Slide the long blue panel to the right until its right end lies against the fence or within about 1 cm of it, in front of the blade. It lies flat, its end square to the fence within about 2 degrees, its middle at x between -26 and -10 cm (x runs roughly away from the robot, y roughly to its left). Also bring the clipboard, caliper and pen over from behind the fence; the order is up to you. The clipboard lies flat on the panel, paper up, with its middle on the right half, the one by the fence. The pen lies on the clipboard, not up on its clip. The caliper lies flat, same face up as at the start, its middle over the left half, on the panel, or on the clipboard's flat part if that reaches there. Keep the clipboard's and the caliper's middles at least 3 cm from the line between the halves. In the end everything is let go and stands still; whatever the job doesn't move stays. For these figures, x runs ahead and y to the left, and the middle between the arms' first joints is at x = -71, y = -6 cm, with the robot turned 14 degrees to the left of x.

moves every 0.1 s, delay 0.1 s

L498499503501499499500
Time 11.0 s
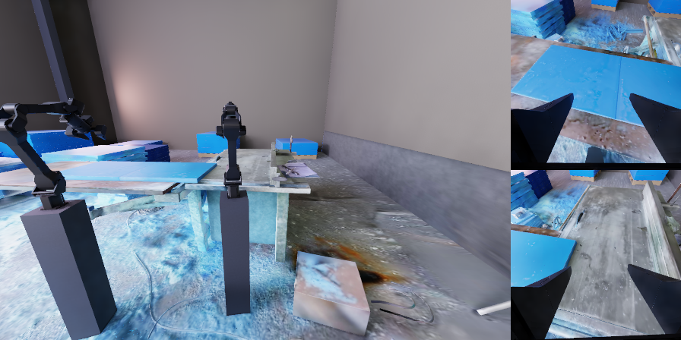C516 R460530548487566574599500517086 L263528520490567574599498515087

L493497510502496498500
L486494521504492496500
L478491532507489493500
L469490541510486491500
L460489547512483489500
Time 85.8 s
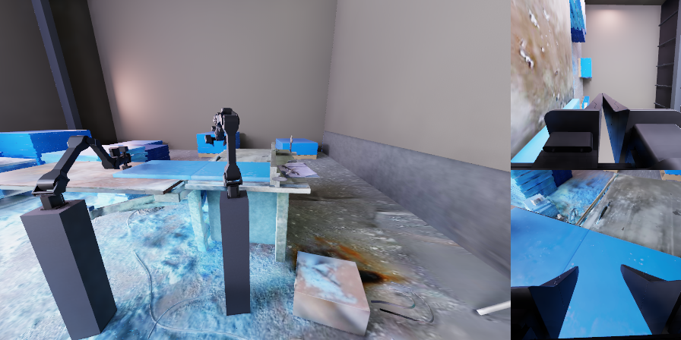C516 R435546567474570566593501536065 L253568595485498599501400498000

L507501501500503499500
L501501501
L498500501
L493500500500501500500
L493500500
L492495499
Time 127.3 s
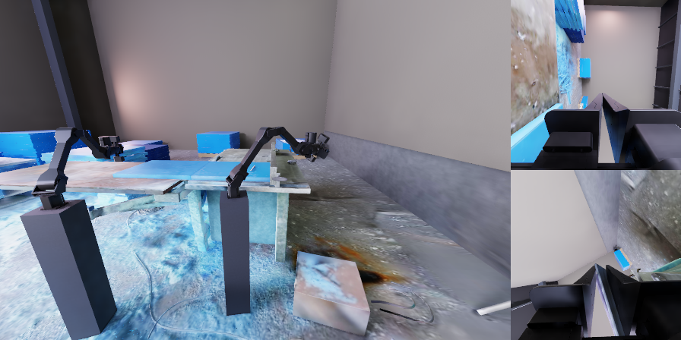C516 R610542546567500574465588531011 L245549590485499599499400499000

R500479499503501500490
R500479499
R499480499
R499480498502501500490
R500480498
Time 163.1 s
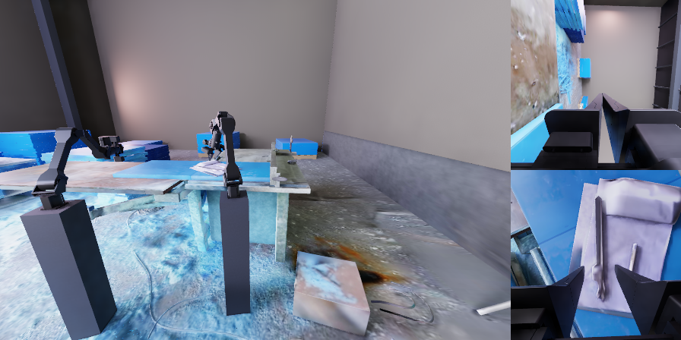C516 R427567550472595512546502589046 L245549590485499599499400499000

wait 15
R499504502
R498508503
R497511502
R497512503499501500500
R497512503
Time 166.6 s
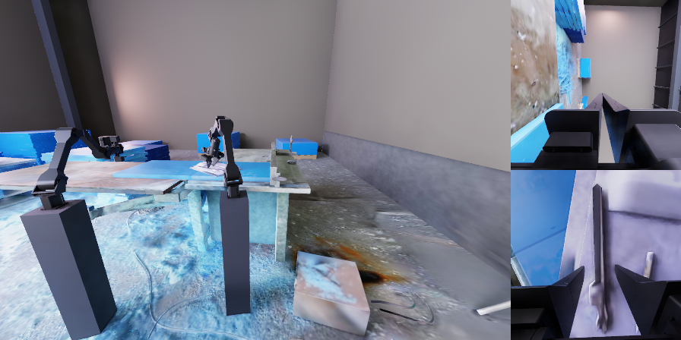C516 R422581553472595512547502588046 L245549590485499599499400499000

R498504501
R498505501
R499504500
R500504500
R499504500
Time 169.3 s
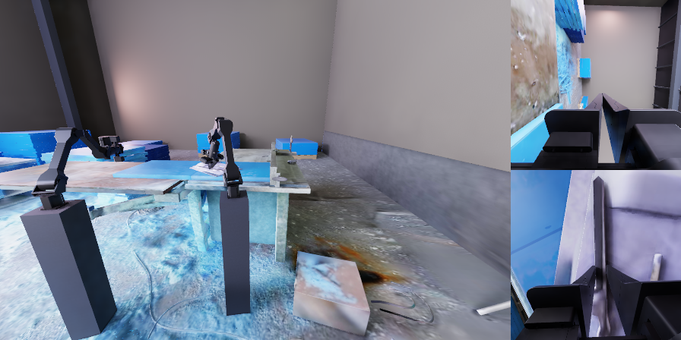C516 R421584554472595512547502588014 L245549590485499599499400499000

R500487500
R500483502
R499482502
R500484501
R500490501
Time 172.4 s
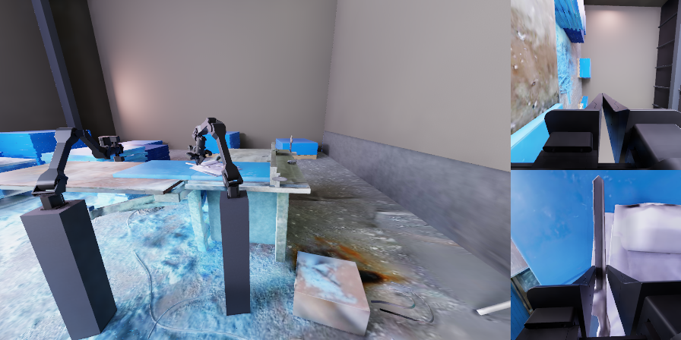C516 R393577552475596515557502582014 L245549590485499599499400499000

R448502483500507501500
R467501488500504501500
R487500496
hold
hold
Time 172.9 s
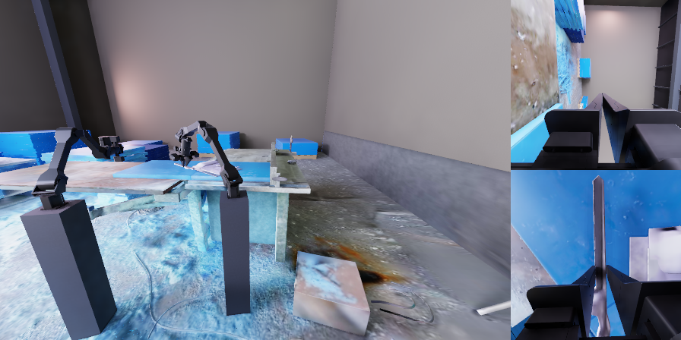C516 R379578547475595517563502578014 L245549590485499599499400499000

hold
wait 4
R500502500
R500505500
R500508500
R501506500
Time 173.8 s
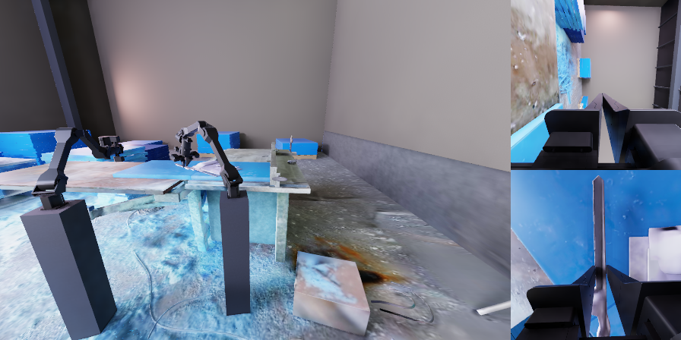C516 R379580547475595517563502578014 L245549590485499599499400499000

R500505500
R500505499
R500505500
R501506500
R501505500
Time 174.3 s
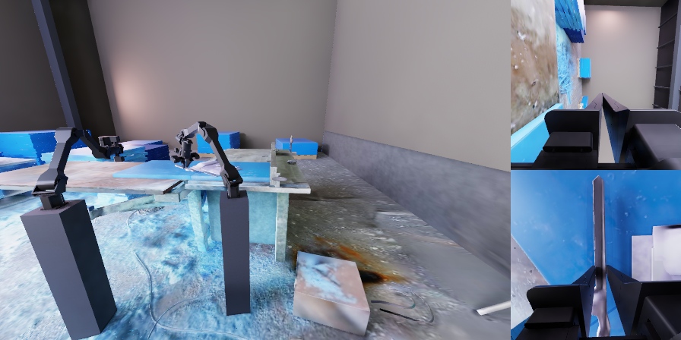C516 R379582547475595517563502578014 L245549590485499599499400499000

R501504499
R500504500
R500504501
R500505500
R500504500
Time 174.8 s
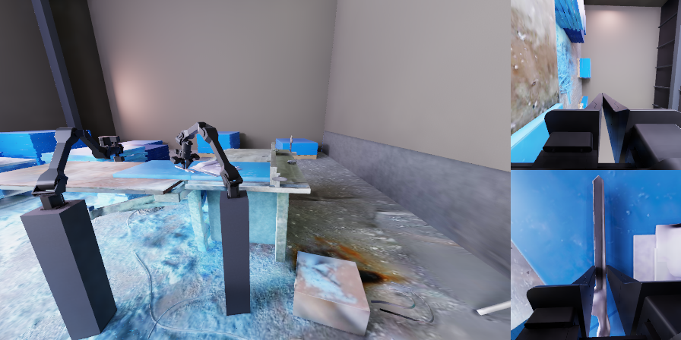C516 R378584547475595517563502578014 L245549590485499599499400499000

R501505499
R500504500
R500505500
R500503500
R500502499
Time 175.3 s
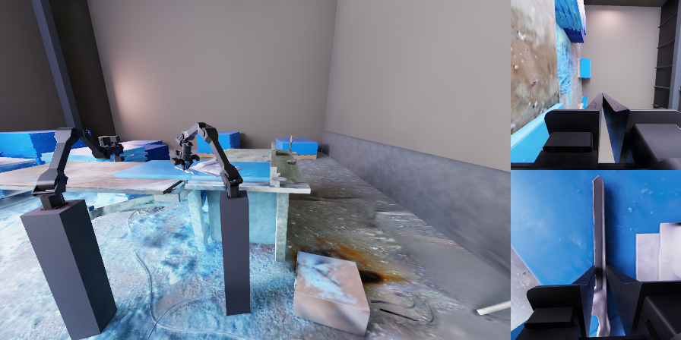C516 R378586547475595517563502578014 L245549590485499599499400499000

hold
hold
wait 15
R501499501500500500540
R501499500500500500540
R499494499500500500535
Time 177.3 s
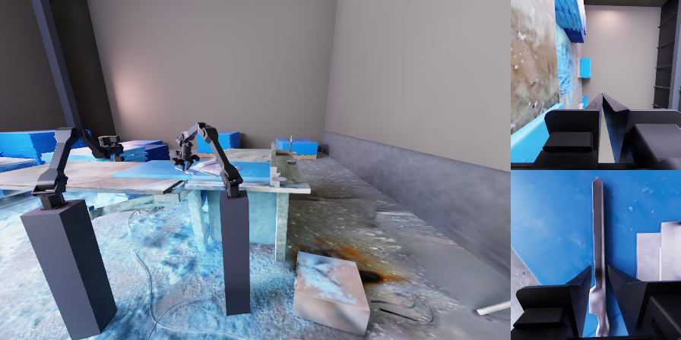C516 R379585547475595517563502578046 L245549590485499599499400499000

R501490499500500499514
R501487500
R501486500
R501488500
R503487498
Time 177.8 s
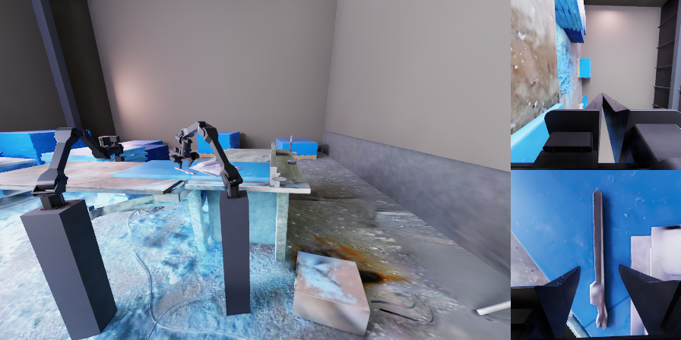C516 R379579547475595517563502578059 L245549590485499599499400499000

R505488496
R504489496
R505489495
R506489494
R506489495
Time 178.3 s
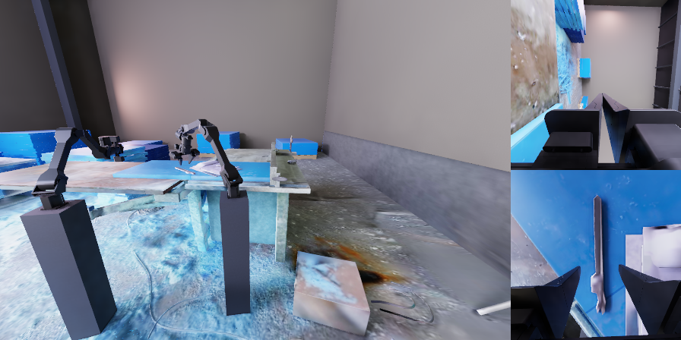C516 R381573545475595518563502578059 L245549590485499599499400499000

R505490495
R506489494
R506490495
R506491495
R506490494
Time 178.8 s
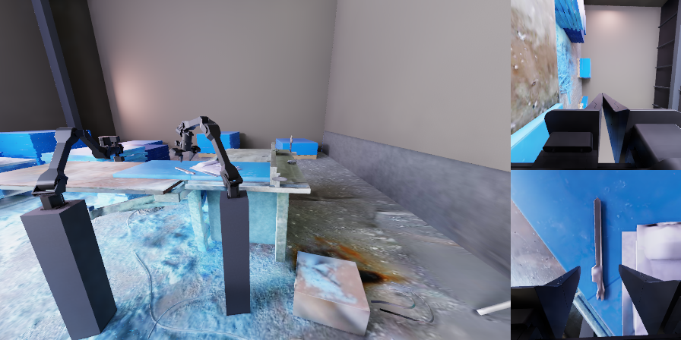C516 R383568543475595517563502578059 L245549590485499599499400499000

R506490494
R506490495
R506490495
R504494496
R502498499
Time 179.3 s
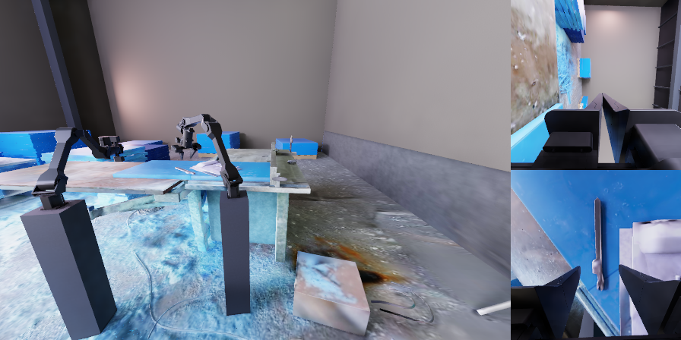C516 R386563540475595517563502578059 L245549590485499599499400499000

hold
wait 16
L500500501500499500540
L499500500500499500540
L501500500500500500540
L500501500500500500540
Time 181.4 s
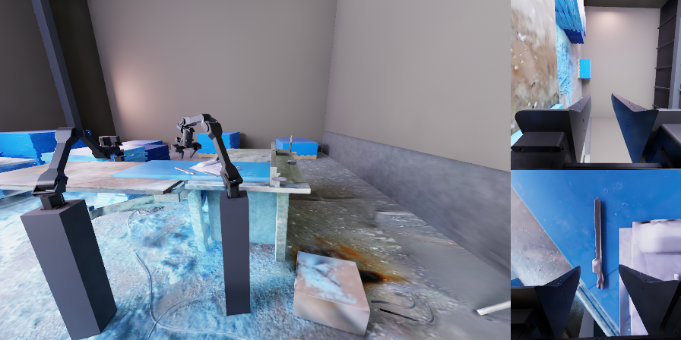C516 R386563540475595517563502578059 L245549590485499599499400499049

L500500500500500500537
L500500500500500500526
hold
hold
hold
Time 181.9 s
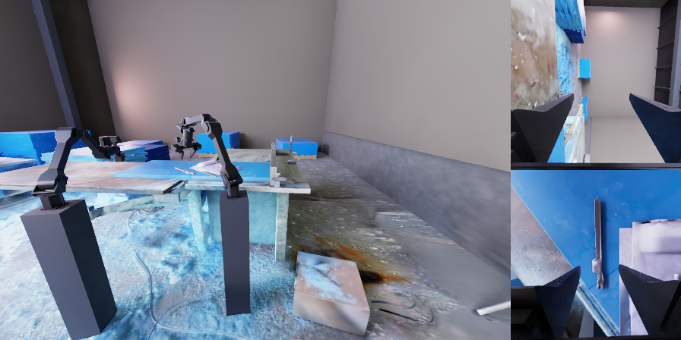C516 R386563540475595517563502578059 L245549590485499599499400499086

hold
hold
hold
hold
hold
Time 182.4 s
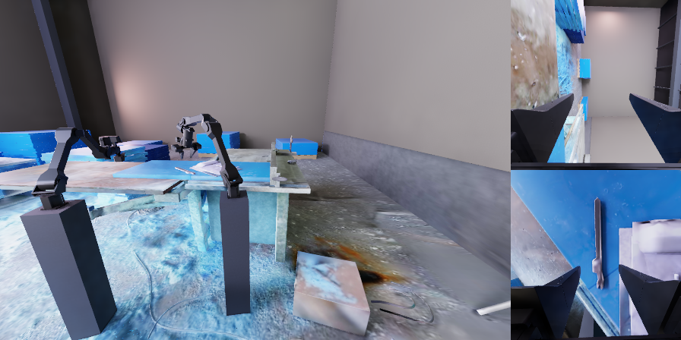C516 R386563540475595517563502578059 L245549590485499599499400499086

hold
hold
hold
hold
hold
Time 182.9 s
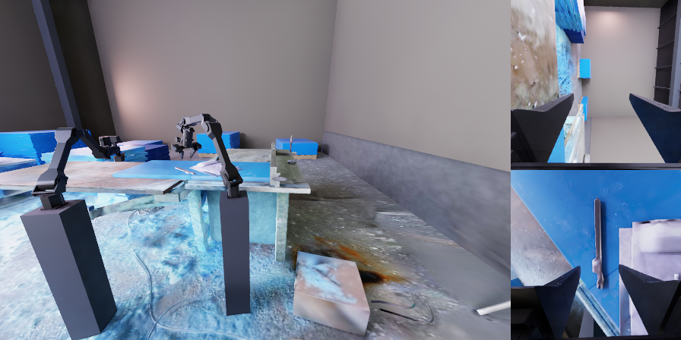C516 R386563540475595517563502578059 L245549590485499599499400499086

hold
hold
hold
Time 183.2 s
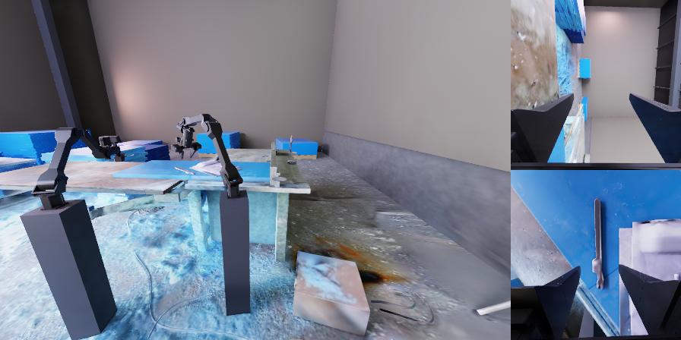C516 R386563540475595517563502578059 L245549590485499599499400499086

hold
hold
hold
hold
hold
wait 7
done
